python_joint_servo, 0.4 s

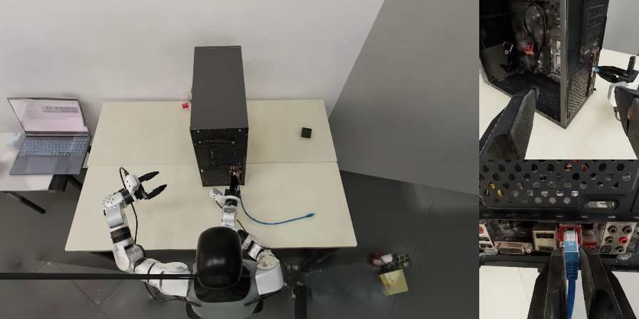R joints -44 -2 49 15 -71 66 11, 408 -46 125, 99 -15 -4, 4 0 100, 11. L joints -40 64 11 25 -46 25 -77, 340 227 258, 56 -83 -7, -83 -56 1, 58. Camera -112 -33 1160, 51 -3 -86, -3 -100 2
right.servo_j([-0.761, -0.030, 0.856, 0.268, -1.238, 1.160, 0.185])
right.gripper.move(0.011)
left.servo_j([-0.691, 1.114, 0.191, 0.441, -0.795, 0.434, -1.338])
left.gripper.move(0.058)

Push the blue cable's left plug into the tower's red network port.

right.servo_j([-0.803, 0.072, 0.833, 0.402, -1.242, 1.230, 0.126])
right.gripper.move(0.004)
